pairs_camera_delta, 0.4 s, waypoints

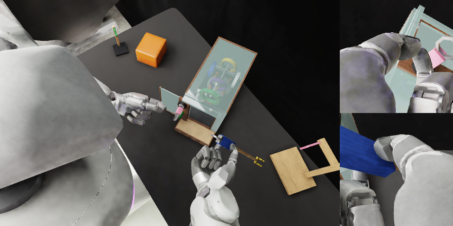R 176 92 719, 56 -80 21, 63 24 -74, 13, tips -45 -82 191, -43 -102 191, -23 -75 100, -5 -78 94, 15 -85 83. L -22 -11 798, 89 33 -33, 33 6 94, 0, tips -34 93 187, -35 98 186, -17 76 102, 2 79 96, 21 80 84. Camera 948, 0 -37 -93

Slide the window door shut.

R: position x=+55 y=-40 z=-11 rotation rx=+4.5 ry=-2.4 rz=+22.7 grip=-13 thumb thumb_x=+0 thumb_y=+0 thumb_z=+0 index index_x=+0 index_y=+1 index_z=+0 ring ring_x=+0 ring_y=+0 ring_z=+0 | L: position x=+13 y=+1 z=+66 rotation rx=-22.0 ry=-13.7 rz=-12.4 grip=+1 middle middle_x=+0 middle_y=+0 middle_z=+0
